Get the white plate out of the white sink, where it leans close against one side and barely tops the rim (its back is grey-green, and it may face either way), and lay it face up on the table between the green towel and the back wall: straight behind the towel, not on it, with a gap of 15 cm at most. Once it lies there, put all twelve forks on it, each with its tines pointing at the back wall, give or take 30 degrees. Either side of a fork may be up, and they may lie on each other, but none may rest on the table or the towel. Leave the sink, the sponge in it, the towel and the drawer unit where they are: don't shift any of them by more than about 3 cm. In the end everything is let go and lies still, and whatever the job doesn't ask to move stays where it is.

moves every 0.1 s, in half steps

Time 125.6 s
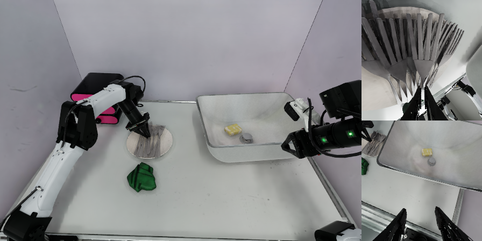C541 R583609350481583552595502532050 L468659405547585477588453506005

L510498499
L508498497
L503500495
hold
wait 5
L502500498498500500514
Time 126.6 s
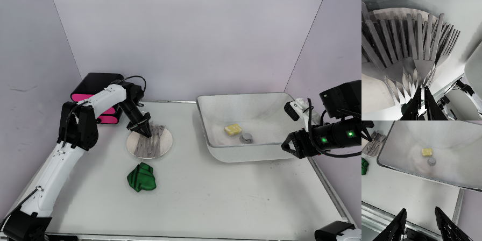C541 R583609350481583552595502532050 L470659405548585477588452506005

L500500498498500500514
L500500498500500500512
hold
hold
hold
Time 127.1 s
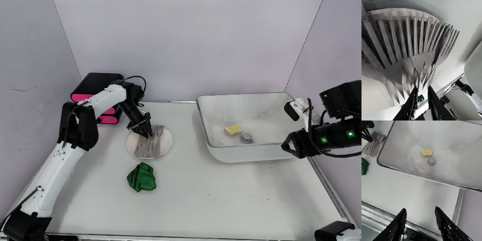C541 R583609350481583552595502532050 L470659405548584477587452507017

L495482491
L492462487
L482432472502502502500
L474402459504506499500
L456378434510510499533
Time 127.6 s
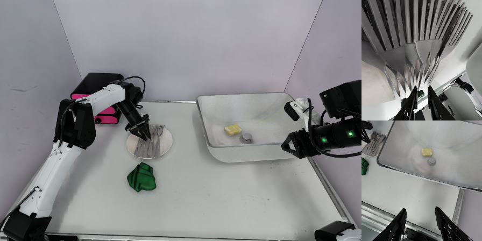C541 R583609350481583552595502532050 L468656400547584473588453508023

L441366416514514496533
L438378408518516495521
L440392424523514493500
L450424451521510493500
L459452468518508495500
